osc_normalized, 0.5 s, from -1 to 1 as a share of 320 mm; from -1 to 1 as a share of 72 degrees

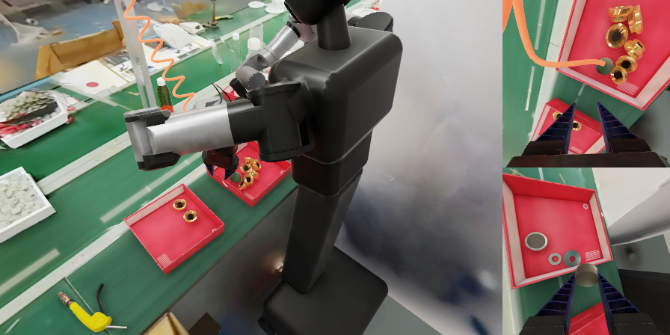R 227 -198 92, -40 -46 -79, -92 20 35, 42. L 254 165 94, 16 -3 -99, -89 -43 -14, 45. Camera -317 657 942, 44 -51 -73, -74 -67 2

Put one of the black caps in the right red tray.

[0.060, -0.233, -0.166, -0.164, -0.026, -0.264, 0.40, -0.132, -0.364, -0.094, 0.194, 0.041, -0.415, 0.12]
